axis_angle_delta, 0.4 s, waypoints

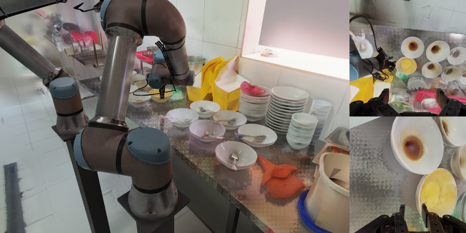R 524 252 94, 32 37 -87, 57 66 49, 34. L 379 365 470, 48 0 -88, -3 100 -1, 88. Camera -281 -689 598, 61 63 -47, 72 -70 0

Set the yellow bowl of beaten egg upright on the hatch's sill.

right position: 1.9 3.9 -3.9; rotation: 0.64 -0.61 -0.47 3.6; gripper: 3.4
